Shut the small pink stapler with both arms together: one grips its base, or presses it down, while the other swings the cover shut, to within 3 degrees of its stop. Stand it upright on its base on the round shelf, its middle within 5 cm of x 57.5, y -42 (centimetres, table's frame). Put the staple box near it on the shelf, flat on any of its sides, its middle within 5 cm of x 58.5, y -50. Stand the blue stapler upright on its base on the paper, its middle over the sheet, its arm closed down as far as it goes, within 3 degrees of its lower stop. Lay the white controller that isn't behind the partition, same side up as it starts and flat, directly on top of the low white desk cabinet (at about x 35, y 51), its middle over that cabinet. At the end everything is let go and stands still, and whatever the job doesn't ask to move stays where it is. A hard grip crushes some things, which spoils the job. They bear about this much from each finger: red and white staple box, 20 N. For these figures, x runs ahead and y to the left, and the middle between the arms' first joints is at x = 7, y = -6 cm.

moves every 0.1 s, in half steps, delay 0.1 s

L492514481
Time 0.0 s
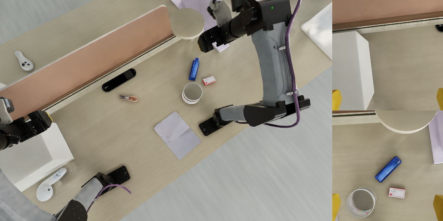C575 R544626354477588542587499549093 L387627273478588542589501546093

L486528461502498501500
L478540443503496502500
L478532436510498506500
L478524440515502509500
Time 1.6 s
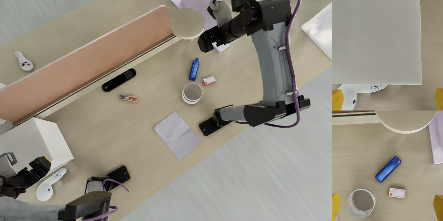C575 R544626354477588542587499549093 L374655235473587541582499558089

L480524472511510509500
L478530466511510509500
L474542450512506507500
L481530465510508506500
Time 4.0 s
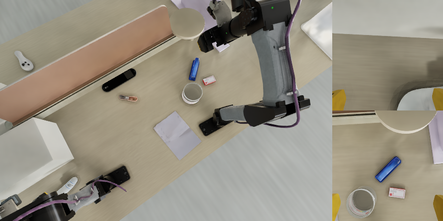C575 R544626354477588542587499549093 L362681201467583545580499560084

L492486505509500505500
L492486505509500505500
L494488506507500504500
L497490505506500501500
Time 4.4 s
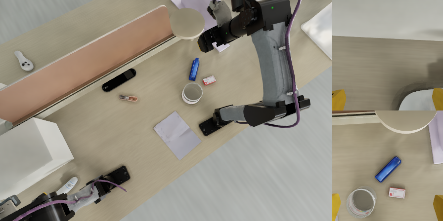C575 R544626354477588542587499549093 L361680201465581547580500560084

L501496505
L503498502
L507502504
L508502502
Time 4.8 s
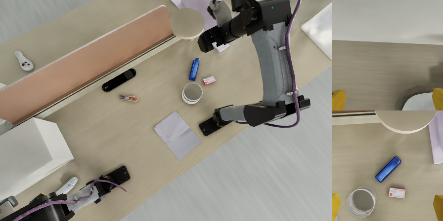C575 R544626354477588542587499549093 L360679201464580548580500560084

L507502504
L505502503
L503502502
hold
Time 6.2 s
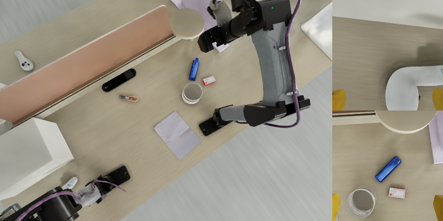C575 R544626354477588542587499549093 L370675195466584542576498565084

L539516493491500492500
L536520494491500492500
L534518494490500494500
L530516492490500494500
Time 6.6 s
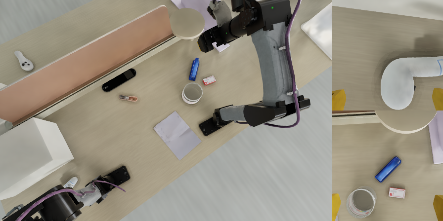C575 R544626354477588542587499549093 L374677193467586540575498566084

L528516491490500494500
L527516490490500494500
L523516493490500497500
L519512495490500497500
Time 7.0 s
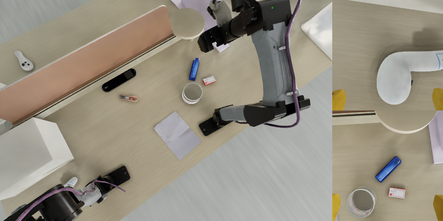C575 R544626354477588542587499549093 L376678192469587539575497566084

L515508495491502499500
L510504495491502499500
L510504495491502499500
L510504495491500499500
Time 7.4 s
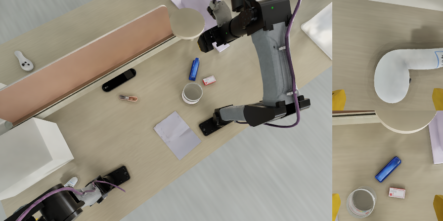C575 R544626354477588542587499549093 L377679192470587539575497566084

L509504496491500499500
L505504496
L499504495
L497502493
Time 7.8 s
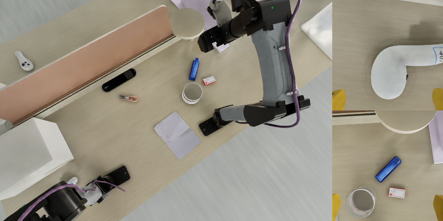C575 R544626354477588542587499549093 L379679192470588536575498566084

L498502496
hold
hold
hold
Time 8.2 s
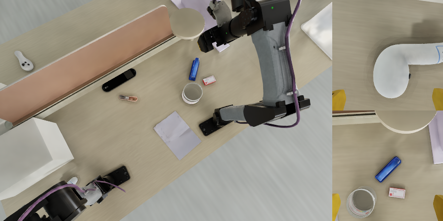C575 R544626354477588542587499549093 L379679192470589535575499566084

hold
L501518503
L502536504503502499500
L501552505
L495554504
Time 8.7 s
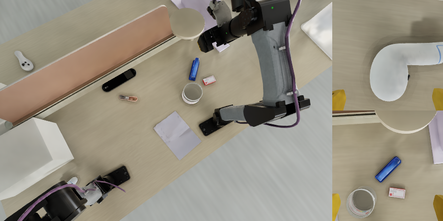C575 R544626354477588542587499549093 L380682193470589536575499566084

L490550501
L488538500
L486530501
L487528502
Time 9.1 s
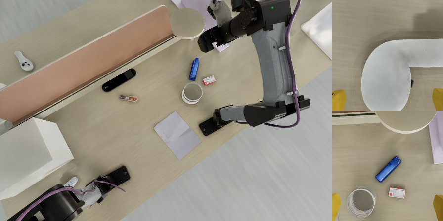C575 R544626354477588542587499549093 L380689193470589535575499566084

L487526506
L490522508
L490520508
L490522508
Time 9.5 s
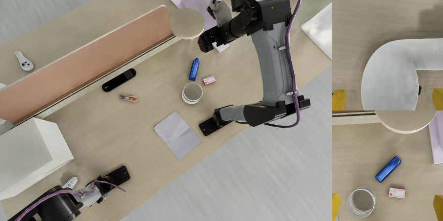C575 R544626354477588542587499549093 L379692193469589535576501565084

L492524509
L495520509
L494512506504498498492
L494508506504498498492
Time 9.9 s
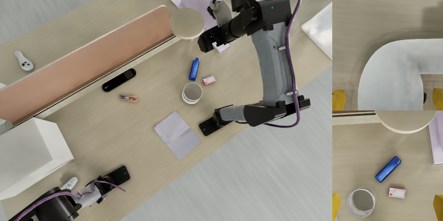C575 R544626354477588542587499549093 L378695193469589534576501565082

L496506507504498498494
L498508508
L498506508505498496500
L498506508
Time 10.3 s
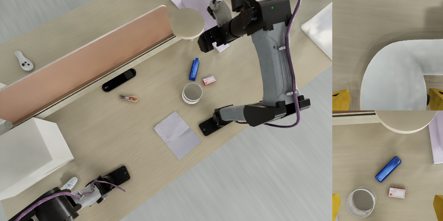C575 R544626354477588542587499549093 L378695193469589534576501566075

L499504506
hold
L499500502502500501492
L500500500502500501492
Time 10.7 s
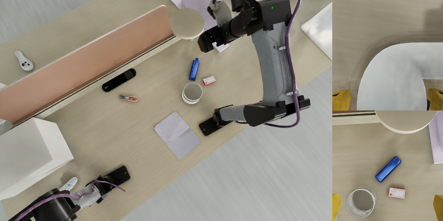C575 R544626354477588542587499549093 L378696194470589535575499566073

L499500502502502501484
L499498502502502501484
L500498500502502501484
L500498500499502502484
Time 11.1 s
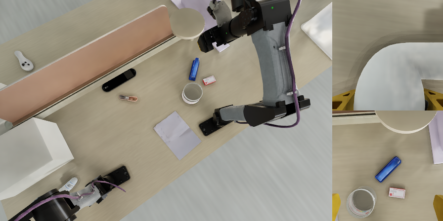C575 R544626354477588542587499549093 L378696194471589535575498566056

L499498502499500502492
L499498502499502502492
L500498500500500500492
hold
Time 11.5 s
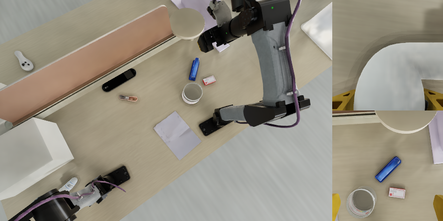C575 R544626354477588542587499549093 L378696194471589535575498566056

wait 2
L501474498
L505452496
L505412503500496500490
L503376511499490502490
L507358527500482500490
L514356543505476496490
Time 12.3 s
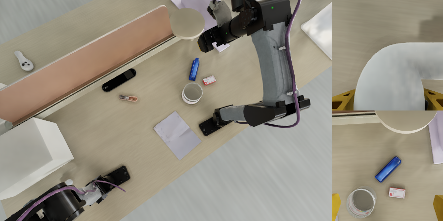C575 R544626354477588542587499549093 L377684193467589532574503567056

L514364558510472492490
L513366559511468490490
L495378567511462490490
L480388572509458489490
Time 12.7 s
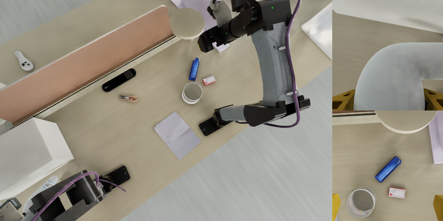C575 R544626354477588542587499549093 L375663201462588530568504573056

L464420567506458490490
L454444554503456490490
L446460540501454494490
L431470533499456497490
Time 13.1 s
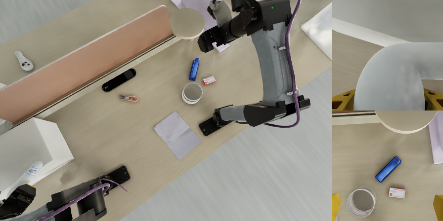C575 R544626354477588542587499549093 L371652215464589530561498579056

L415476529495458504490
L402478527494460510490
L395474528493462515490
L389470529494462517490
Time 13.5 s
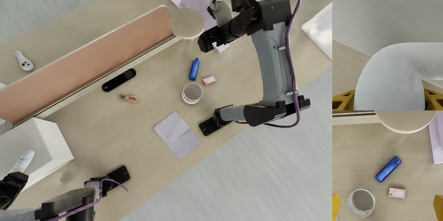C575 R544626354477588542587499549093 L363652224469591526551494586056

L388466531495464520490
L390472532495466520490
L396474529497468521490
L405476522497470521490
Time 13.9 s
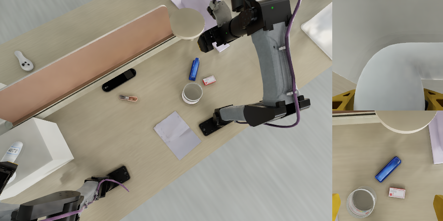C575 R544626354477588542587499549093 L352653231468592521542495591056

L420474513496476523490
L436480501496480523490
L449488495497484524490
L456494492497486521490
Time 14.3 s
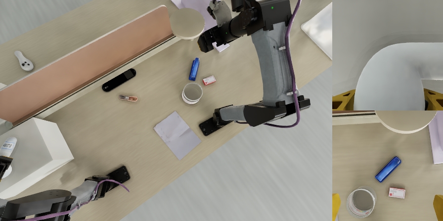C575 R544626354477588542587499549093 L346655235466592518536495593056

L463502492498490520490
L465498493496490519490
L466494491496492519490
L466492491498492520490
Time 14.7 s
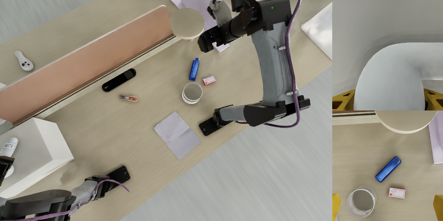C575 R544626354477588542587499549093 L346658235465592517534495594056

L468494490498492520490
L471494490498492520490
L476492490497492517490
L480492490496492514490
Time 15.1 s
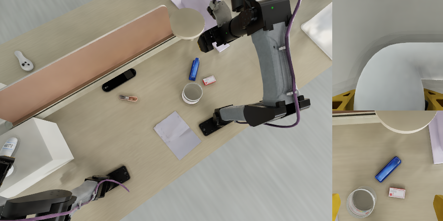C575 R544626354477588542587499549093 L344659235462591518534496594056

L480492490496492511490
L481492489496492511490
L482490487496492511490
L482490487496492511490
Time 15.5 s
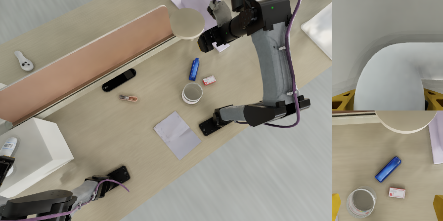C575 R544626354477588542587499549093 L344659235461590518534496594056

L484490488495492509490
L489490491496494507490
L491490495499496506490
L493492496499498506490
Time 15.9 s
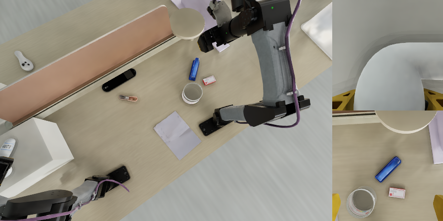C575 R544626354477588542587499549093 L343659234459590515532498595056

L494492499
L496492500
L497492501
L499494502
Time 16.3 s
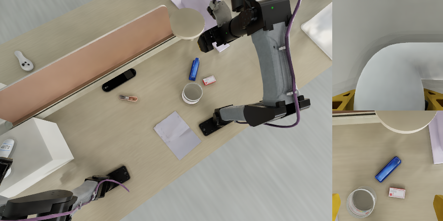C575 R544626354477588542587499549093 L342659233457589514531500595056

L499494502
L499494502
L501496503
L500496504
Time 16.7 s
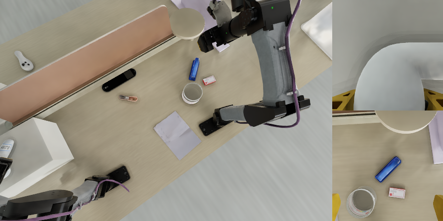C575 R544626354477588542587499549093 L342659233457589513530500595056

L500496504
hold
hold
R517510491 L499502502
R534520483502502501500 L499504502
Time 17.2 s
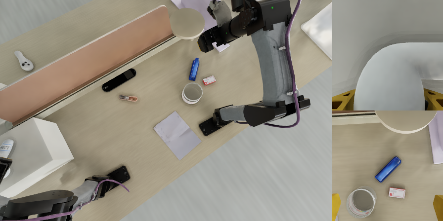C575 R544626354478588542587499549093 L342658233457589514530500595056

R537546478503504502500 L499504502500500500524
R531556479509502505500 L500506500500500500524
R519562484510500506500 L502506501501500498516
R515564495512500507495 L510496499
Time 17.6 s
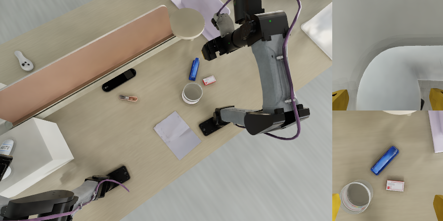C575 R551636350480589540589500545093 L341657233455588514530501595078

R512566503515500507495 L515484498499500495500
R511566504515500507500 L519470495499502495500
R505536508517498506500 L519472495500500493500
R505534510517498506500 L530460497500504493500
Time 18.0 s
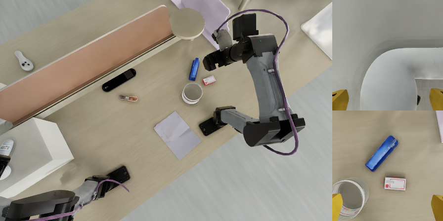C575 R554651348480589541590501543089 L341654233453587514530501595078

R507542509517498506500 L543452502499506490500
R511564502513500505500 L551438505499508490500
R505542503511500504500 L545454503498508487500
R506540506513498505500 L562478521498516487500
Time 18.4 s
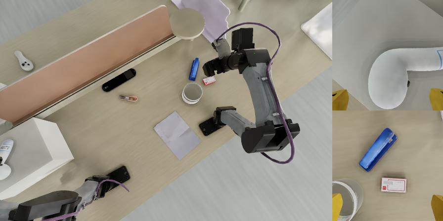C575 R556661346480588543591501541089 L343644233450585515531501595078

R508544510516500505500 L577500539498526485500
R513566501515500507500 L590504552499534486500
R507544504513498505500 L573512537499526486500
R507540509516498505495 L572522536498526485500
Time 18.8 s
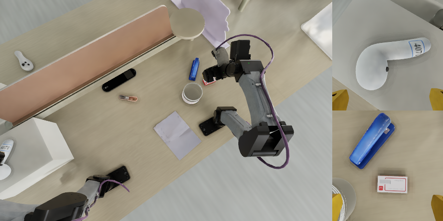C575 R559672345480588544592501539089 L351638239450584520541502591078

R506542513516498505494 L573528541498530485500
R509562505514500504500 L584528555498536485500
R509556505513500505500 L590522556498538487500
R507542509516498505500 L590518556499538490500
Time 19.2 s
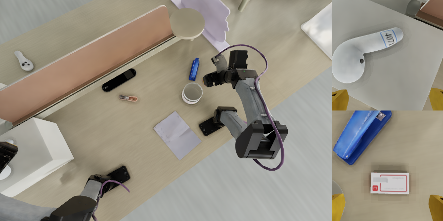C575 R561683343480587545593502537083 L359637246452583528554502584078

R505526515517498503500 L586522551498536487500
R500508516515496502500 L584522550498534487500
R498496515513496501500 L583524552497534486500
R496490514512496503500 L582524549496534488500
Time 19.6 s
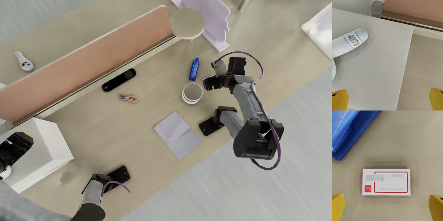C575 R562689343480585548593501536083 L371636256456581538569503573078

R498492508508496502500 L580524546496532488500
R495496504507496504500 L571524538496528488500
R496496502505498503500 L560524532496522488500
R495496501 L551524524494518487500
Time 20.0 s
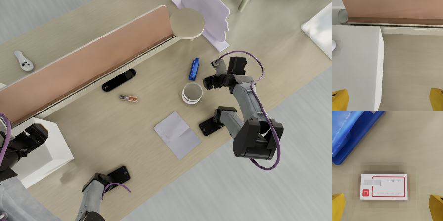C575 R562689344479584550593501537083 L381635265463580547581503559078

R497496501 L541524517494512487500
L535524512493510489500
L532522510493508489500
L528522508493506489500
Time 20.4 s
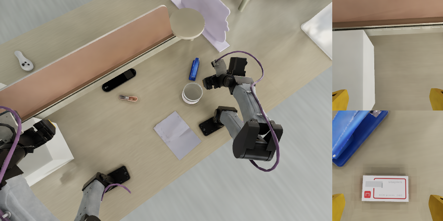C575 R562688345478583552593501538083 L386635269467580550586502552078

L525522505493504489500
L523522504493504491500
L523522504493504491500
L521522503493504491500
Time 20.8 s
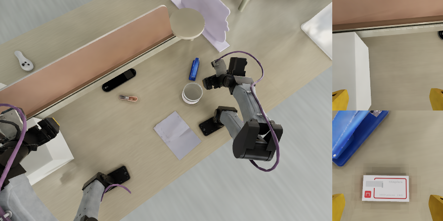C575 R562688345478583551593501538083 L389635271470580552588502548078

L513522501493502491500
L508522498492500493500
L507522497491500492500
L507522497492500493500
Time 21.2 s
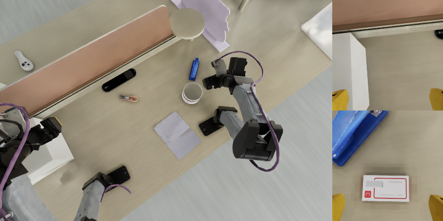C575 R562688345478583551593501538083 L391635272471580553589501546078

L505522496492498493500
L505522496492498493500
L505518496492498493500
L504514498494500494500
L504514498494500494500
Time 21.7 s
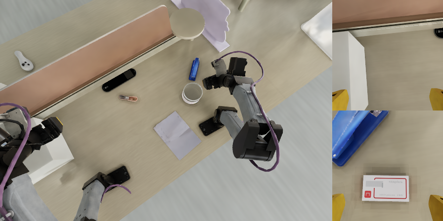C575 R562688345478583551593501538083 L391636272472581552589501546078

L502512497494500494500
L502510497496500495500
L501506498
hold
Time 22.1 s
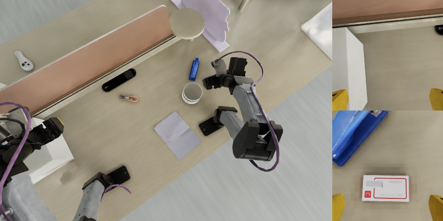C575 R562688345478583551593501538083 L392638272474582550588500547078

hold
hold
R498516508
R496530511
R495530513
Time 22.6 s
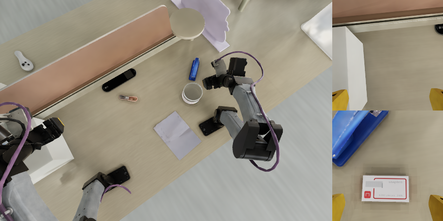C575 R562689345478583552593501538083 L392638272474583550588500547078

R495526516
R496522519
R496520519
R498520515
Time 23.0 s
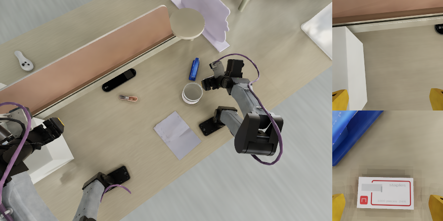C575 R561694345478583551592502538083 L392638272474583550588500547078

R497514512
R497514512503502499495
R497516512501502498495
R497520510
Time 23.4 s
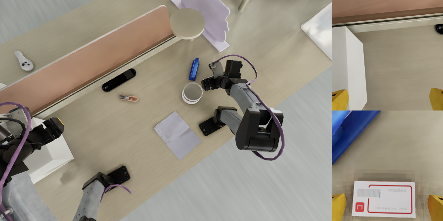C575 R561697347478583552592501538079 L392638272474583550588500547078

R497514510
R498508508500504500495
R499504506500504500495
R500504504498502499495
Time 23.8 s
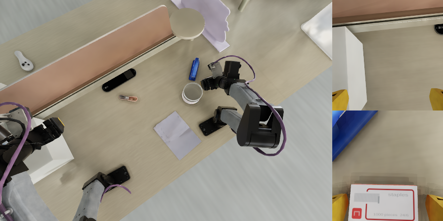C575 R561698347478583552592501538075 L392638272474583550589500546078

R499506502498502499495
R499506502498502499495
R499504502498502499495
R500502500498502499495
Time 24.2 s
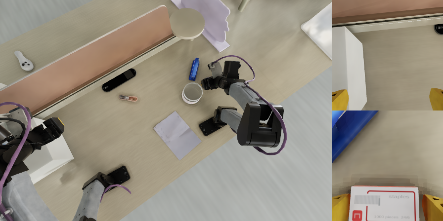C575 R561699348478583552593501538069 L392638272474583550589500546078

R502502501498502499495
R502500501500500500495
hold
hold
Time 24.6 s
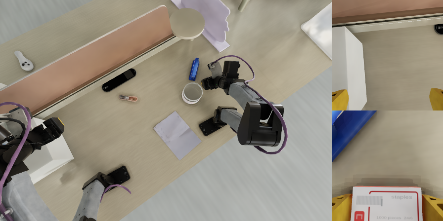C575 R561699348479583552593501537064 L392638272474583550589500546078

hold
R500500500500500500495
R500500500500500500508
hold
hold
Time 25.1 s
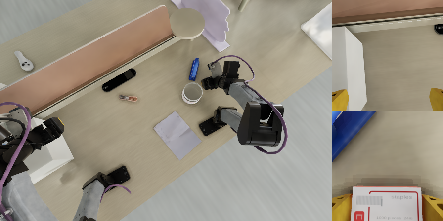C575 R561699348479583552593501537064 L392638272474583550589500546078

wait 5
R502474497
R503448495
R502404504
R500366519503502499500
R498350527
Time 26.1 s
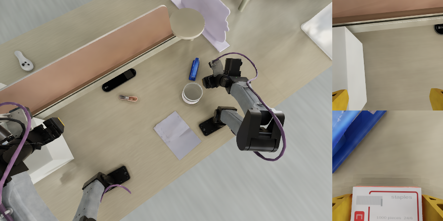C575 R561691349479582553593500537064 L392638272474583550589500546078

R497358521493506500500
R492370521487506502500
R487378525485508502500
R479394543486508501500
